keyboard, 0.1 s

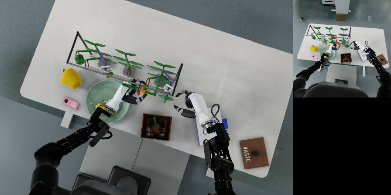R 124 1422 173, -95 23 22, 23 0 97, 36, tips -27 114 187, -32 173 207, -38 125 157, -59 130 148, -79 136 140. L -7 1424 225, 100 0 5, -5 0 100, 38, tips 9 110 197, 11 183 203, 23 127 151, 45 133 146, 66 138 140. Camera 1560, 0 99 13, 100 0 0

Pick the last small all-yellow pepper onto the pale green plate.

R> z6 L> s1 x19
